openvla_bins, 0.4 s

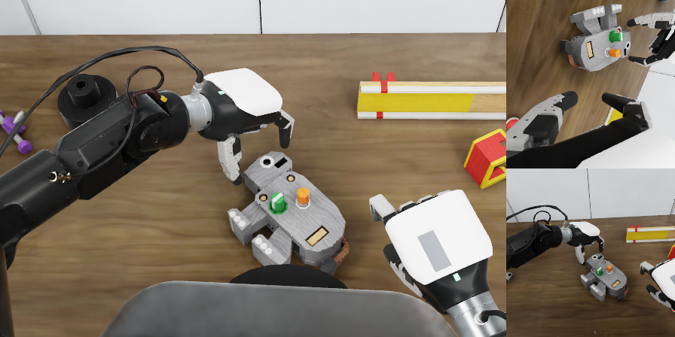R 157 77 801, -28 -6 96, -38 -91 -17, 31, tips -5 115 184, -5 165 178, -14 122 115, -33 124 111, -52 127 109. L 11 -17 958, 24 68 69, 76 -57 30, 75, tips 9 92 185, 8 186 179, 17 123 114, 36 124 110, 55 127 108. Camera 864, -6 -52 -85

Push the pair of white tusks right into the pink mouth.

171 138 125 102 109 174 75 128 128 128 128 128 128 128 128 128 128 128 128 128 128 128 128 128 128 128 128 128 204 128 128 128 128 128 128 128 128 128 128 128 128 128 128 128
